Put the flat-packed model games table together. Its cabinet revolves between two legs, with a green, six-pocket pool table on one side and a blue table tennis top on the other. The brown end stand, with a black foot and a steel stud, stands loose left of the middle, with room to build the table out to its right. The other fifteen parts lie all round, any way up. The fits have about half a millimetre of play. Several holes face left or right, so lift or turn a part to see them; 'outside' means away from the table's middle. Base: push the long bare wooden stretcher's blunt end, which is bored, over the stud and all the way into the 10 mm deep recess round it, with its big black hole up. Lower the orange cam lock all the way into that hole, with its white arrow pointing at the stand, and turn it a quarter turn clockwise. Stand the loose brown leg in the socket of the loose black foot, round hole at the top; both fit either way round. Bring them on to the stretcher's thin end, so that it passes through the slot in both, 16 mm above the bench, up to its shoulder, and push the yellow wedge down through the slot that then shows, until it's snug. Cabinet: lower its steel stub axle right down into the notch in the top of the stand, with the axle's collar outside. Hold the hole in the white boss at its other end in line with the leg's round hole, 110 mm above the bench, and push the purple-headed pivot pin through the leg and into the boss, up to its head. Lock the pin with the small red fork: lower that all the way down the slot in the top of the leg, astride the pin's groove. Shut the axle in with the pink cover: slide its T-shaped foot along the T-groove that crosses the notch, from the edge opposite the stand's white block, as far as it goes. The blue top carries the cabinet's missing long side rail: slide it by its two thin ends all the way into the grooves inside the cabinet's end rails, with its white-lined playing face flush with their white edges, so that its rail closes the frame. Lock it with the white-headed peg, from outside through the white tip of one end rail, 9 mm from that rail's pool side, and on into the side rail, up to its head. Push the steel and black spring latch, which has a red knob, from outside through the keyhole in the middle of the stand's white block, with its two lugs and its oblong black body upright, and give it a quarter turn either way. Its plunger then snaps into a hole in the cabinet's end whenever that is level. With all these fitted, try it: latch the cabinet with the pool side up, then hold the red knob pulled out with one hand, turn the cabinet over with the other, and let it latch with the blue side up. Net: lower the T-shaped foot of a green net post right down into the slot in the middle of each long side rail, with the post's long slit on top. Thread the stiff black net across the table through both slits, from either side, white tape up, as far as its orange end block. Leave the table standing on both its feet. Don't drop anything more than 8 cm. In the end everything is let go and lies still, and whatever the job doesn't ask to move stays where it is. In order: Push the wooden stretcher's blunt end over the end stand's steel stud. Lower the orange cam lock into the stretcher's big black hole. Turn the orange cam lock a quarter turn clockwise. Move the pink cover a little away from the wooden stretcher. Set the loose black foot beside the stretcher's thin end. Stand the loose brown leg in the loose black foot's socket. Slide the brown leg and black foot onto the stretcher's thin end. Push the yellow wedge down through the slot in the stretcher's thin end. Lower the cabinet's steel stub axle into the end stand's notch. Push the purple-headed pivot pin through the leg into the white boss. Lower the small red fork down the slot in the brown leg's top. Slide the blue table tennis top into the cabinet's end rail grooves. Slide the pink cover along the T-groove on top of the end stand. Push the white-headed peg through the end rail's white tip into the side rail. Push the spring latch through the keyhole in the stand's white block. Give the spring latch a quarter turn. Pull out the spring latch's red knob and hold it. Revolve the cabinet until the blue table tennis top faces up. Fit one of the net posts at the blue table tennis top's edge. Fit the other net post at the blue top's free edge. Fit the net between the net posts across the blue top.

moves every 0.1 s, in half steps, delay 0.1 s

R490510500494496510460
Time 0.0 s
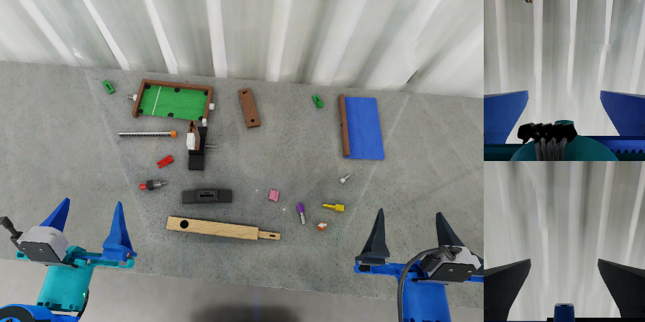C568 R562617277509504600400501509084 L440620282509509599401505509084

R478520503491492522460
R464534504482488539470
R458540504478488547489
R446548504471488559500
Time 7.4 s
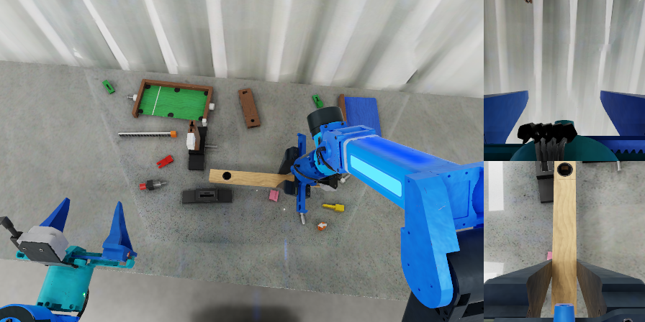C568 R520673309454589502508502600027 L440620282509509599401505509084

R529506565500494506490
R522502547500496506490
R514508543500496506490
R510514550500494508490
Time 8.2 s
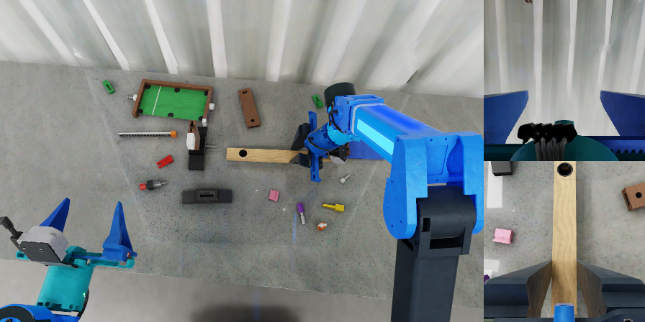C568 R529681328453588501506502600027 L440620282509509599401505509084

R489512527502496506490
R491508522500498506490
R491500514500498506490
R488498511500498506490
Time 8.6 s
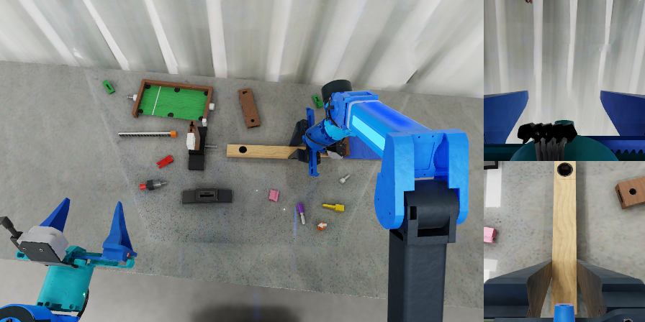C568 R529684331452588501505501600027 L440620282509509599401505509084

R484498511500498506490
R482502511500500506490
R482502511500500506490
R485500513502500506490
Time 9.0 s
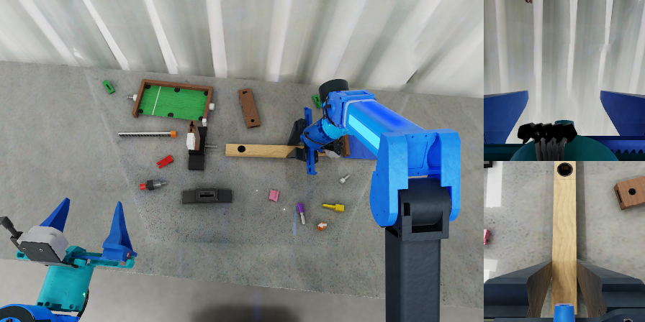C568 R528686333452588500504502600027 L440620282509509599401505509084

R486498511502500506490
R488494509
R490494506
R492492504
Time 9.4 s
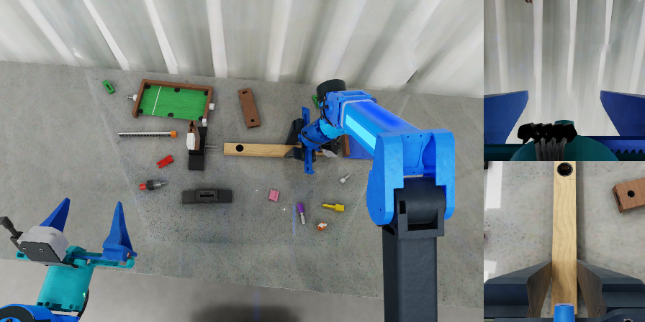C568 R527687334451587501504501600027 L440620282509509599401505509084

R494492504
R494492504
R494492504
R494494504
R494496502
R496496502
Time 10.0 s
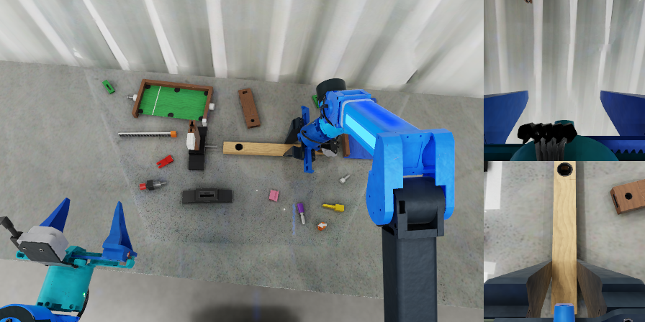C568 R526686334450587501504501600027 L440620282509509599401505509084

hold
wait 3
R496500500
R490500500
R486500501498498500490
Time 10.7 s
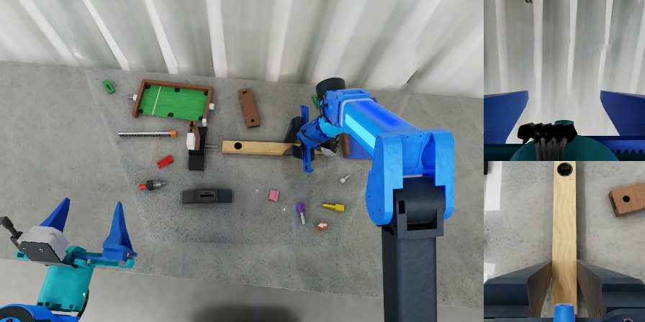C568 R526686334450587501504501600028 L440620282509509599401505509084

R486500503
R492500500
hold
hold
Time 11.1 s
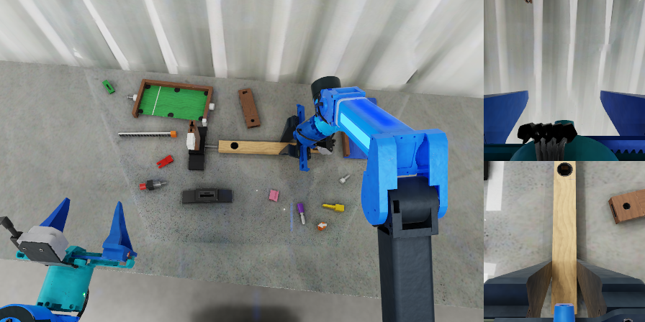C568 R523686335450586500503502600028 L440620282509509599401505509084

hold
R498500500
R494500500
R490500500
R488500501
R494500500
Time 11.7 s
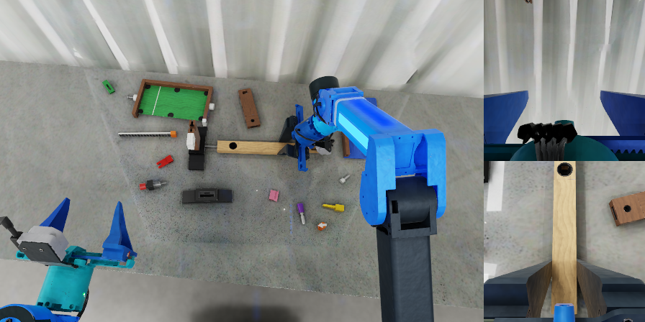C568 R522686335450586500503502600028 L440620282509509599401505509084

hold
hold
hold
R492500500
R484500501
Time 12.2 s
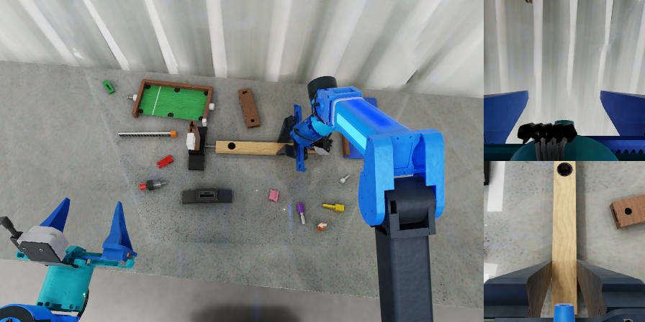C568 R521686335450586500503502600028 L440620282509509599401505509084

R486500501
R486500501
R488500503
R488500503
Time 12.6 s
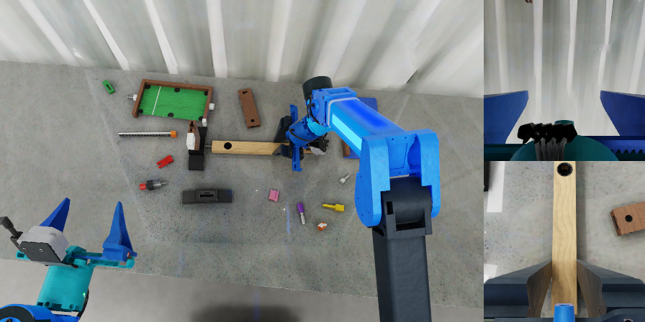C568 R519685335450586500503502600028 L440620282509509599401505509084

R486502501
R486502501
R486500503
R492500502
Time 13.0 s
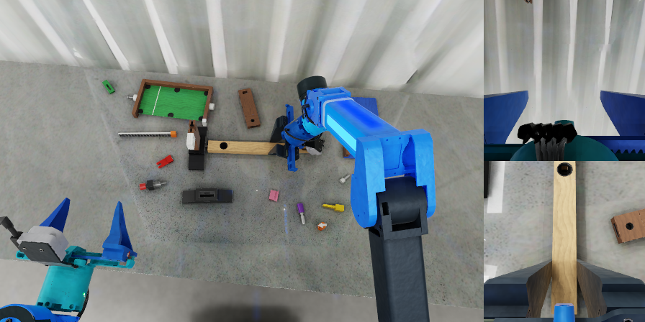C568 R516685335449586500503502600028 L440620282509509599401505509084

hold
hold
hold
R498502500
R494500500
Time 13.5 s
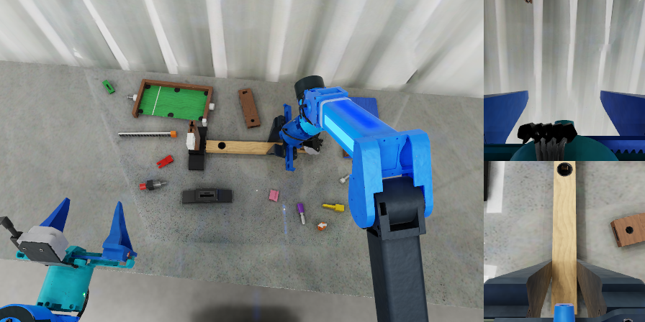C568 R515685335450586500503502600028 L440620282509509599401505509084

R490500498
R488500499
R492500500
R496500500
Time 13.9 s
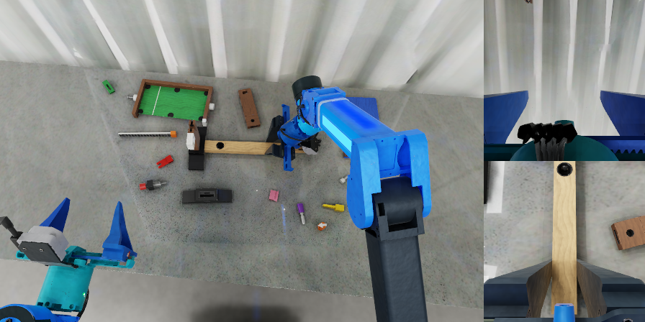C568 R514685335450586500503502600028 L440620282509509599401505509084

R496502500
R496502498
R496500498
R496500500
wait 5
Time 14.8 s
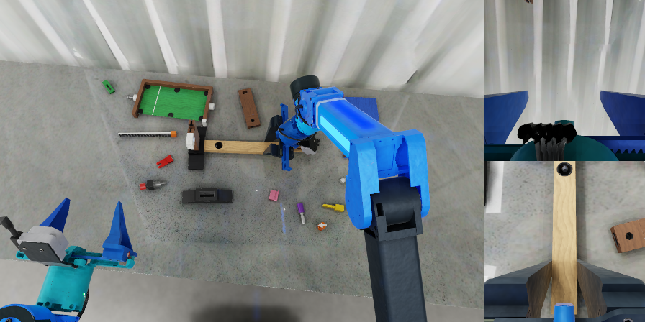C568 R513685335450587500503502600028 L440620282509509599401505509084

R504500498
R504502498
R500500500
R494500500
R492498502498498500490
R490498502
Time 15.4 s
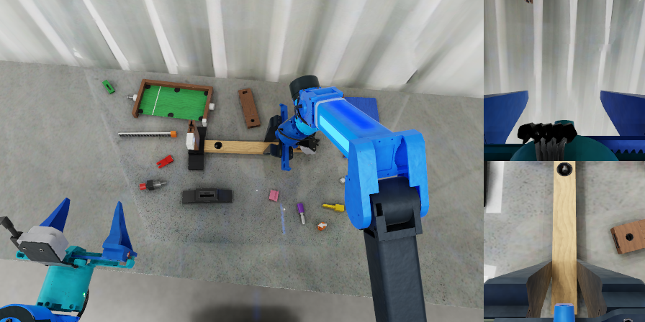C568 R513685335450587500503502600028 L440620282509509599401505509084

R492498500
R496498500
hold
hold
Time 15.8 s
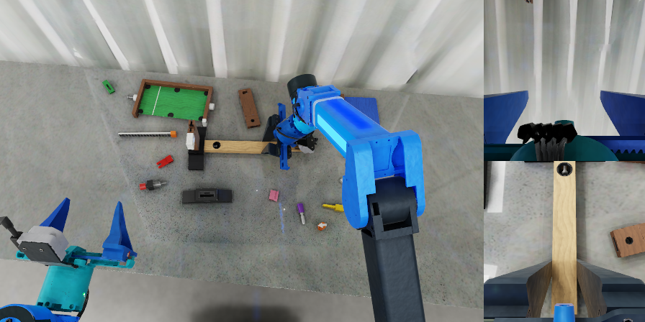C568 R512685335450587499502502600028 L440620282509509599401505509084

R498502500500500502490
R498506500500498504490
R498508500500498506490
R498508500500500506490
R498506500
hold
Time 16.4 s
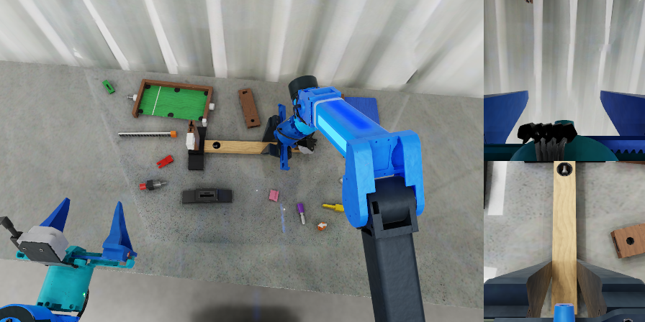C568 R512686335448585499502502600028 L440620282509509599401505509084

hold
hold
R498502500500500502514
R498502500500500502510
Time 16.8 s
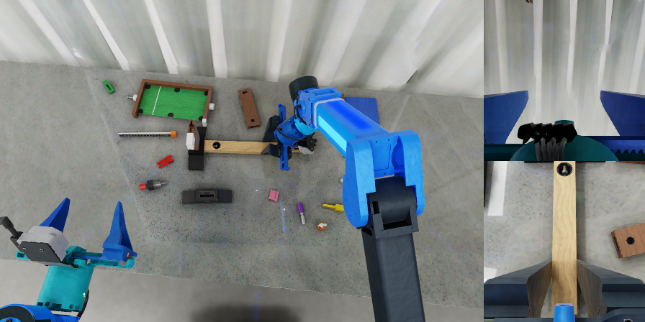C568 R512687335447585499502502600030 L440620282509509599401505509084

R500500500500500502506
hold
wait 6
R510484500
R520468499
